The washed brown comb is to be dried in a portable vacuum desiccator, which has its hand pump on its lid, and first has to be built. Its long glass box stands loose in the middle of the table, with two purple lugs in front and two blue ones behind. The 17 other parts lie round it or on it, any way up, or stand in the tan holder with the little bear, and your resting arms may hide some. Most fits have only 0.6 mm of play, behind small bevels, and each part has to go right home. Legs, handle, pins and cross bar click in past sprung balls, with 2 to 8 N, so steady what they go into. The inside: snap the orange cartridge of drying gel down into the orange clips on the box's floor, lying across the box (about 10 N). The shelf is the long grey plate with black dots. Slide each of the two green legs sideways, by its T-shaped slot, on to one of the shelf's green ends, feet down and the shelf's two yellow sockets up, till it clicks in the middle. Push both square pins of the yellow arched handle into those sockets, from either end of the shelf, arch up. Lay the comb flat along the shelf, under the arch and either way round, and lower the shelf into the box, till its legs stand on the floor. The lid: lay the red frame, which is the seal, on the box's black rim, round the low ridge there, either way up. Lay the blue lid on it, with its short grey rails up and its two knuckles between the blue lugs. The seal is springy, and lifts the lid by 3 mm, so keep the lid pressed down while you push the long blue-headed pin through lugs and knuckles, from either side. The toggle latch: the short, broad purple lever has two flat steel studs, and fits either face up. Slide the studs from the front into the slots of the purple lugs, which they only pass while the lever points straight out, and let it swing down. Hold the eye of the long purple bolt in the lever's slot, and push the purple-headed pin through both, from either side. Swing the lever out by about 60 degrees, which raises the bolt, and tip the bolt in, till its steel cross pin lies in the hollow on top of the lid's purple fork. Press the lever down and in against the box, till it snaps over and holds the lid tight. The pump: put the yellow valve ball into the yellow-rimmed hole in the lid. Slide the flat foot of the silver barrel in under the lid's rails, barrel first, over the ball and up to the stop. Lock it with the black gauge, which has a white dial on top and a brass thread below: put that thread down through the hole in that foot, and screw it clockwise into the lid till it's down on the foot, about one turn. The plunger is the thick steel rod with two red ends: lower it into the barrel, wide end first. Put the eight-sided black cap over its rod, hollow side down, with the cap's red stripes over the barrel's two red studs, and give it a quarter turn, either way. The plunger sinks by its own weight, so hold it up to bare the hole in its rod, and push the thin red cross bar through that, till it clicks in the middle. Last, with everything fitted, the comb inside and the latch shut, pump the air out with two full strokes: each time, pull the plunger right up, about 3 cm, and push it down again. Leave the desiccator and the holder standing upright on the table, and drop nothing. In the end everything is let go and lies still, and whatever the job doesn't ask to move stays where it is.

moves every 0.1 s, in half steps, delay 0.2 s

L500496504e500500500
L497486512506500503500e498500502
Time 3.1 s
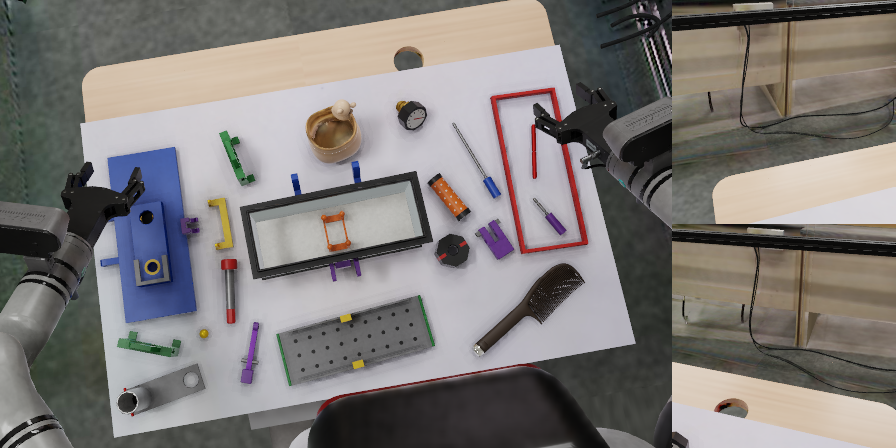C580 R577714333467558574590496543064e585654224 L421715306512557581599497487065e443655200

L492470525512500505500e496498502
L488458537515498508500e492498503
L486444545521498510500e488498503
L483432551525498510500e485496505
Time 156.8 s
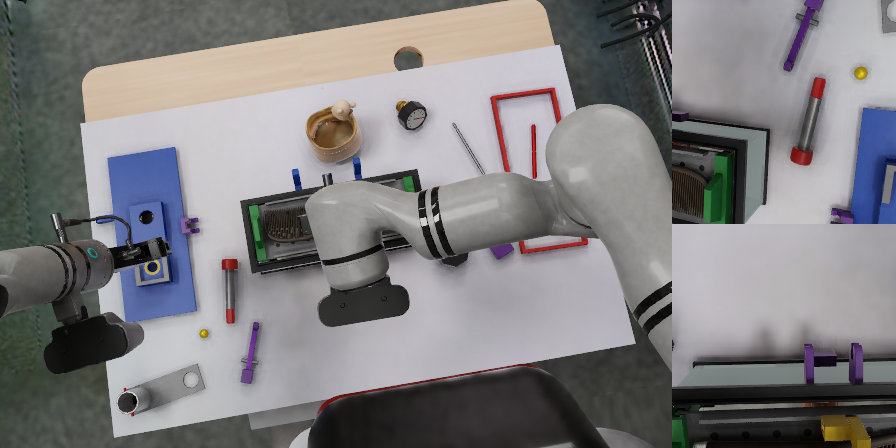C580 R496717291494596527402499481007e548616277 L440709277525594523408530476016e396607217

R500512500
R500508500
R500508500
R500510500
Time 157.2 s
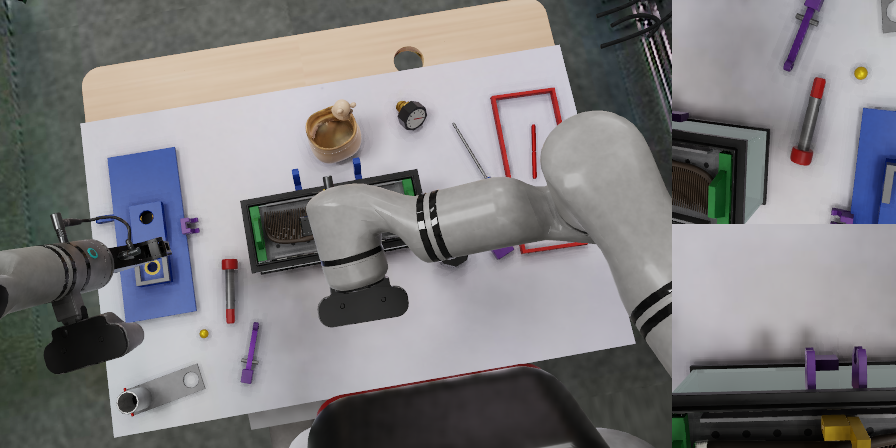C580 R496719291494596527402499482007e548617276 L440709277525594523408530476016e396607217

R502512500
R500512500
R500512500
R500514500
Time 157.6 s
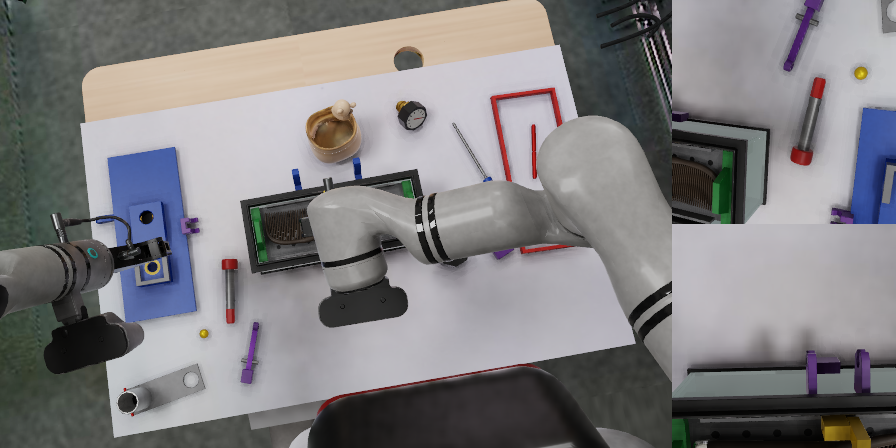C580 R496721291494596527402499482007e548618276 L440709277525594523408530476016e396607217

R500514500
R500512500
R500512498e505518492
R500508498e507516495
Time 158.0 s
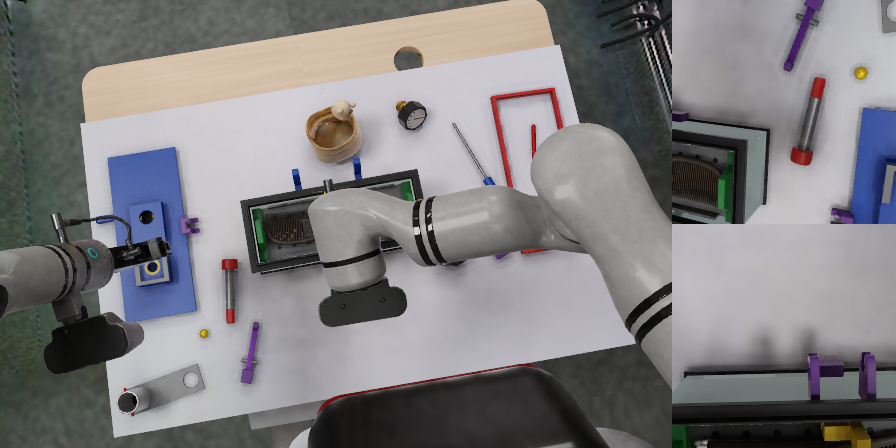C580 R496723291494596527402499482007e547620275 L440709277525594523408530476016e396607217

R500508498
R500510500
R500510500
R500508500
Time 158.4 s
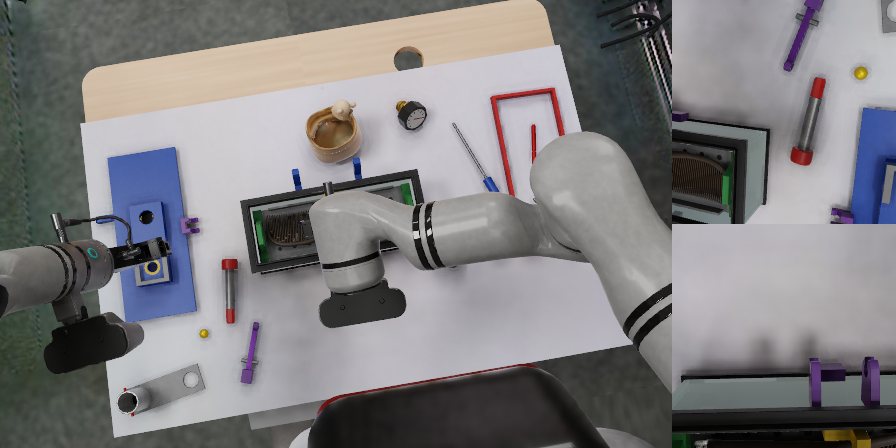C580 R496725291494596527402499482007e548622274 L440709277525594523408530476016e396607217

R500508500
R500508500
R500508500
R500504500
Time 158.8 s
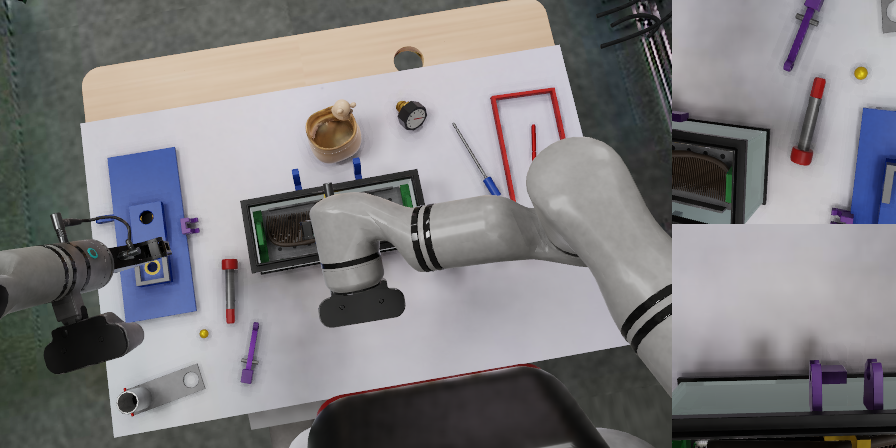C580 R496727291494596527402499482007e547623273 L440709277525594523408530476016e396607217

hold
R500500500
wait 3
R500498500500500500514
R500496498500500500508
R500496498500500500505
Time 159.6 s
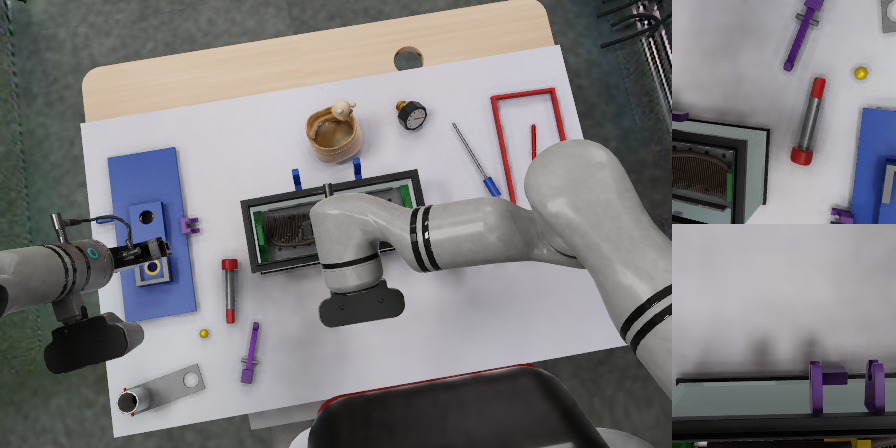C580 R496727291494596527402499481008e547623273 L440709277525594523408530476016e396607217

hold
R502472496
R503444488
R532448505498500500500
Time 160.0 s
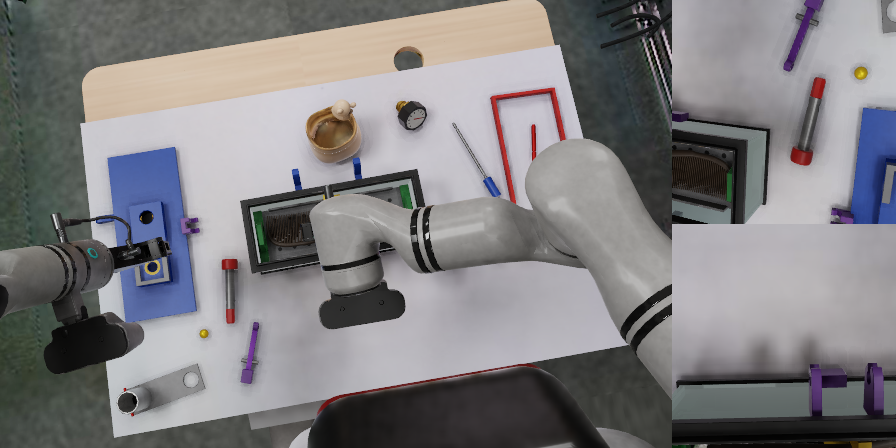C580 R496726290494596526402499481015e548623273 L440709277525594523408530476016e396607217

R560462524496502498500
R596480547492504495500
R609494555490504497500
R620500564490508497500
